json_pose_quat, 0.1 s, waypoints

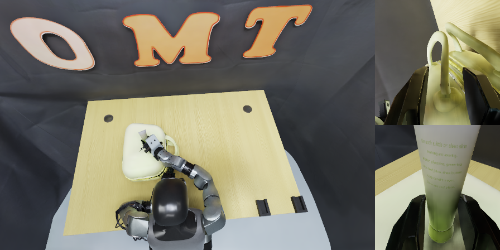R 401 150 201, 73 65 -22, 66 -75 -3, 26. L 290 24 111, 93 -23 -28, -20 32 -93, 29. Camera -84 -29 1156, 50 -3 -86, -5 -100 1
{"right": {"position": [0.401, 0.150, 0.201], "rotation": [0.233, -0.733, -0.265, -0.581], "gripper": 0.026}, "left": {"position": [0.290, 0.024, 0.111], "rotation": [0.429, -0.405, 0.691, -0.418], "gripper": 0.029}}

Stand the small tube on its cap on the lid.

{"right": {"position": [0.401, 0.155, 0.203], "rotation": [0.234, -0.725, -0.270, -0.589], "gripper": 0.013}, "left": {"position": [0.290, 0.023, 0.110], "rotation": [0.430, -0.406, 0.690, -0.418], "gripper": 0.030}}
